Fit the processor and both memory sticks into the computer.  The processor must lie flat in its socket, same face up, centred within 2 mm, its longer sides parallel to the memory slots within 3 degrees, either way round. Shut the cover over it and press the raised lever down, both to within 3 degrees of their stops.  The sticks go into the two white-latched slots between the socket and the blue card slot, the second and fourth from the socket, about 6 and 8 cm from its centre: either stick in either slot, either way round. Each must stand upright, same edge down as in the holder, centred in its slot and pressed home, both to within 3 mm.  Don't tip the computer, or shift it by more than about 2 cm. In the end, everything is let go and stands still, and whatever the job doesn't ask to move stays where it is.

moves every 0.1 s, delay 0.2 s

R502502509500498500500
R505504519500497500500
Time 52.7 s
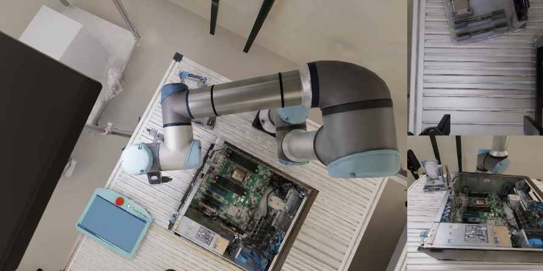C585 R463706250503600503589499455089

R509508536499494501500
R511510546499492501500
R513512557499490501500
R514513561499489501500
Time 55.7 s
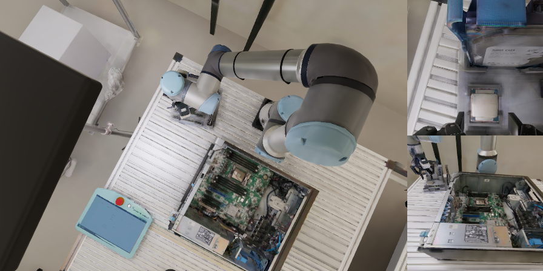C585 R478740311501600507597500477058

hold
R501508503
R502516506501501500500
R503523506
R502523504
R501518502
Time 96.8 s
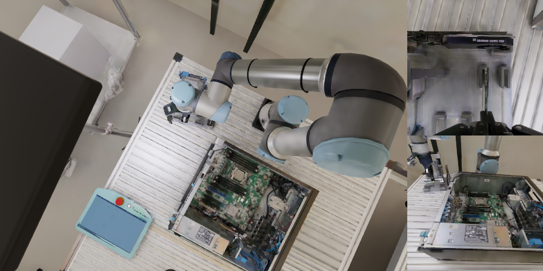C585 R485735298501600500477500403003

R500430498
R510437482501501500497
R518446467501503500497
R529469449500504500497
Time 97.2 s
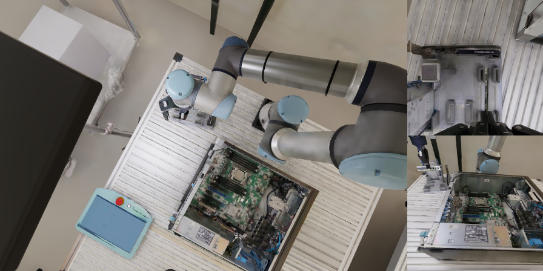C585 R486712297501600500477500403003

R532484443500505501497
R535498437500505501497
R535499438500506500497
R536500438500505500497
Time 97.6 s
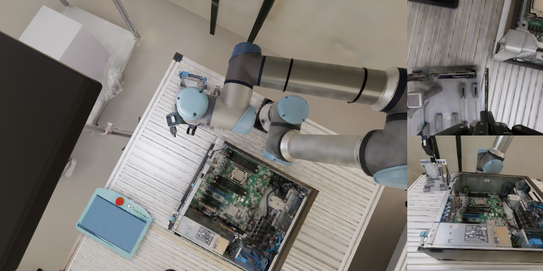C585 R496701279501600500472500404003

R536500437500505500497
R536500437500505500497
R536500438500506500497
R536499438500506500497
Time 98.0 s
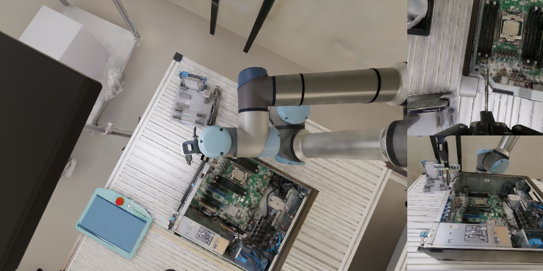C585 R509701257501600500465500406003

R536499437500505500497
R535503437500505500497
R535508438500506500497
R529526447500505500497
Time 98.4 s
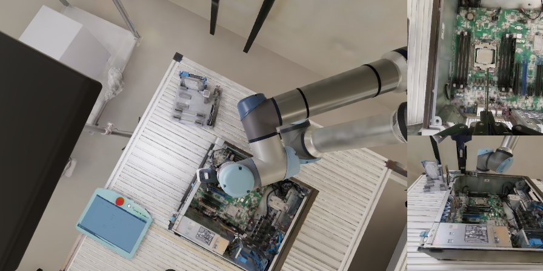C585 R522701234501600500459501409003

R524541455500504500497
R515555474
R509558487
R502554498
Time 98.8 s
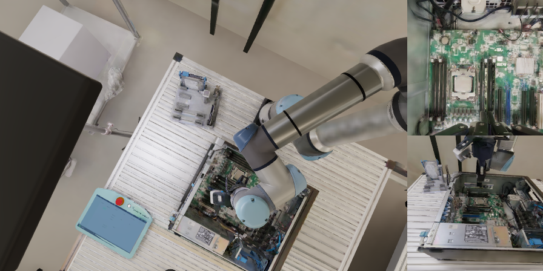C585 R532711215501600500453501412003

R501548498
R500537499
R501532499
R501522500
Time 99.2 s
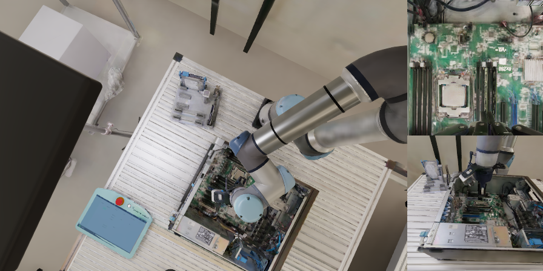C585 R534730214501600500453501412003

R501517500
R500507500
R500503499
hold
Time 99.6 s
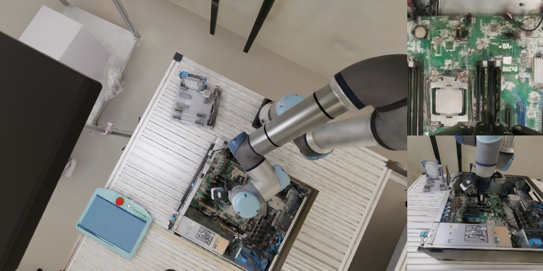C585 R534738214501600500453501412003

hold
R500501499500500502497
R500502499500500503497
R500503500501500503497
R500503500
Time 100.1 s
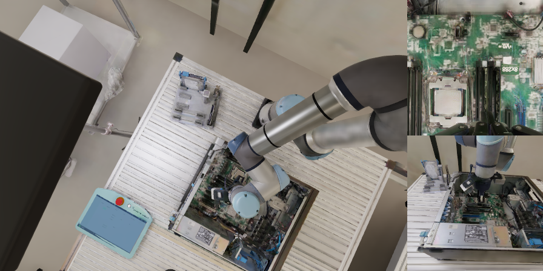C585 R534739213500600500453500412003

R501502500
hold
hold
hold
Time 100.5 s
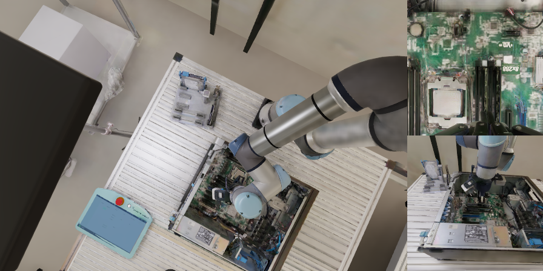C585 R534740213498600501453500412003

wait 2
R500500501
R500501501
R500502501
R499503500
R500504500
R500505500
R500504501
R500504501
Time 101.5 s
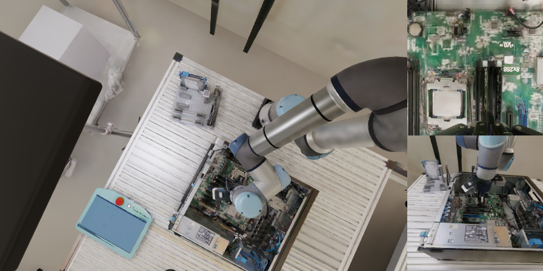C585 R534741213498600501453500412003

R500504500
R500505500
R500505500
R500503499
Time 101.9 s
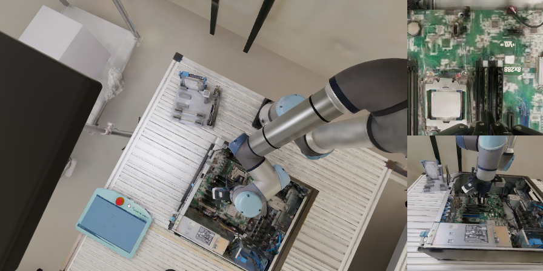C585 R534742213498600501453500412003

R501502499
hold
R500501499499500499497
R500502500498500498498
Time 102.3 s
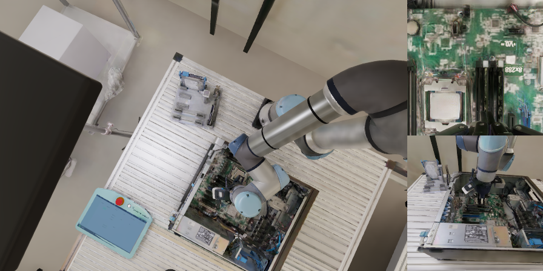C585 R534743213498600501453500412003

R500502500498500497498
R500502500
R500502500
R500502500
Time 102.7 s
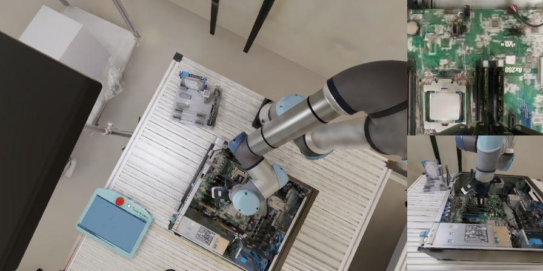C585 R534743213500600500453499412003

R500502500
hold
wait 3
R500501500500500499514
R500501500500500500509
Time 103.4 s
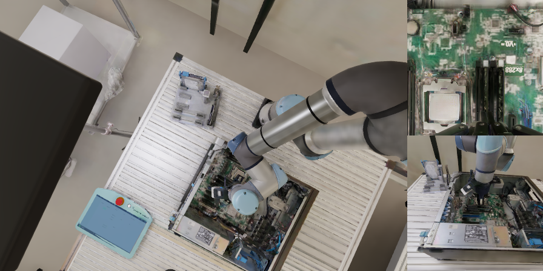C585 R534744213500600499453500412003

R500501500500500500509
hold
hold
hold
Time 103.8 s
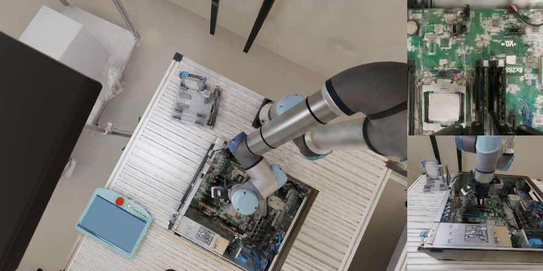C585 R534744213500600499453500412012

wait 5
R500492500
R500485500
R498470501500500500540
R497462502500500500540
R493449508499500500540
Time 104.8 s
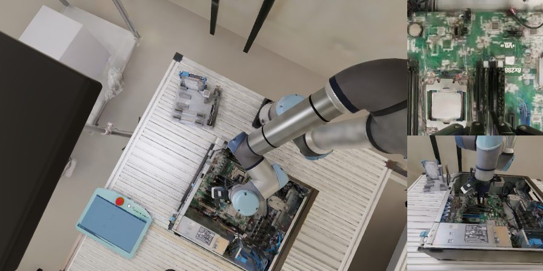C585 R534741214501600500453500412012

R491444514499500500540
R489443516500500501540
R490448515500500501537
R491457513500500501524
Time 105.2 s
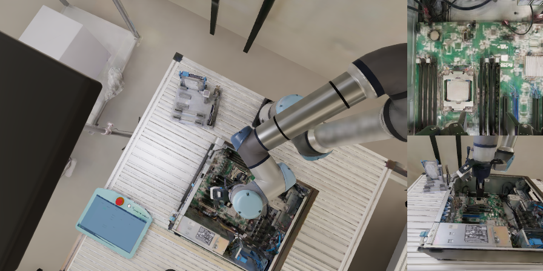C585 R532723217501600499453500412059

R492462512500500500510
R494471509
R495476507
R497488504
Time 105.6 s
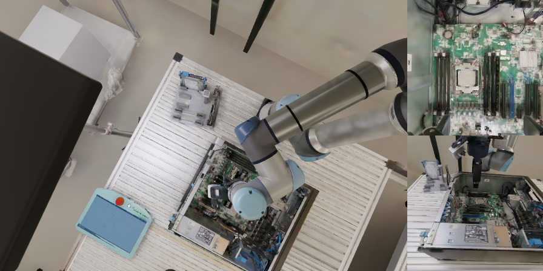C585 R529707222500600500453500412089

R498494502
hold
hold
hold
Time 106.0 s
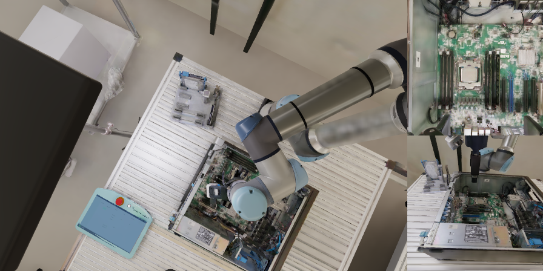C585 R528703223500600500453500412089

hold
hold
hold
hold
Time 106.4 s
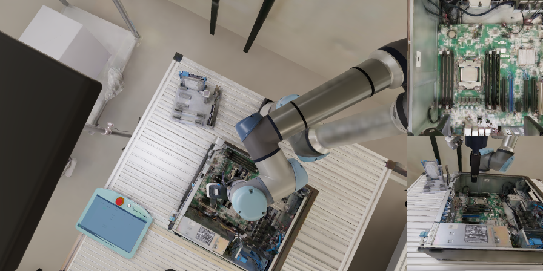C585 R528703223500600500453500412089

hold
hold
hold
hold
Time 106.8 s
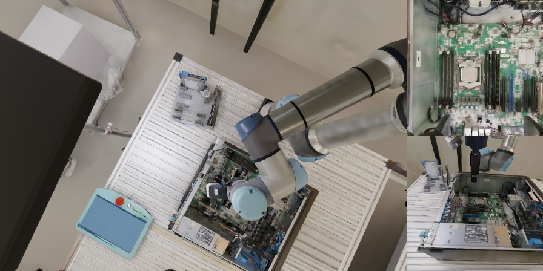C585 R528703223500600500453500412089

hold
hold
hold
hold
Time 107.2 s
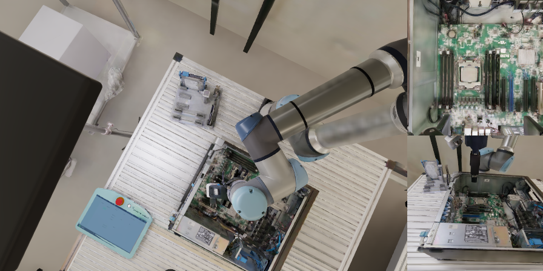C585 R528703223500600500453500412089

done
